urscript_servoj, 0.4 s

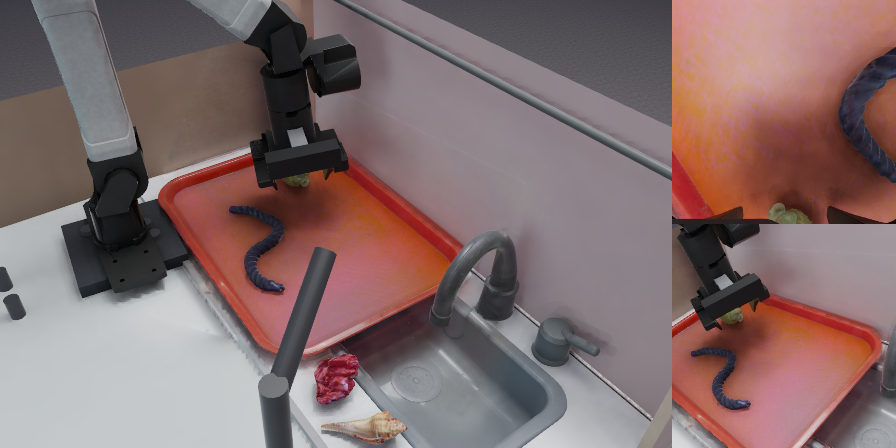R joints -9 87 47 -44 3 97, 266 -4 33, 10 -6 -99, -96 27 -11, 73. Camera -44 -704 557, 36 69 -63, 88 -47 0
servoj([-0.1504, 1.5180, 0.8186, -0.7674, 0.0443, 1.6970])
rq_move(5)

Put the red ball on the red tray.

servoj([-0.1870, 1.4199, 0.9611, -0.9282, 0.0813, 1.6488])
rq_move(0)
